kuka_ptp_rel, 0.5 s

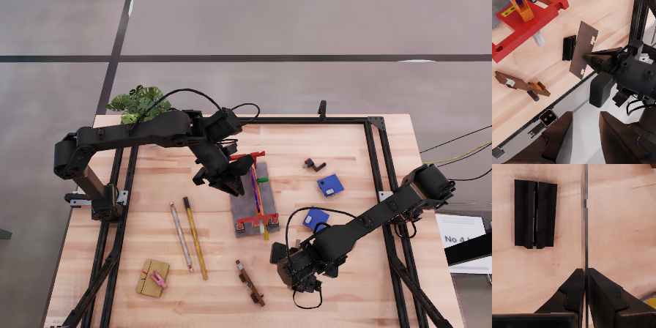R joints 29 106 77 -51 5 -51, -166 -120 95, 0 20 -98, 18 96 20, 2. L joints 14 98 92 -54 37 -69, -18 39 268, -50 -54 -68, -12 -73 67, 17. Camera -303 8 1029, 43 1 -90, 1 -100 -1

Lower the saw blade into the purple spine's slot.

R: PTP_REL {A1 3.42, A2 0.26, A3 3.64, A4 -4.38, A5 37.44, A6 -16.94}
R: GRIP(0.0)
L: PTP_REL {A1 3.57, A2 19.52, A3 17.35, A4 -9.62, A5 16.99, A6 -32.12}
L: GRIP(15.8)
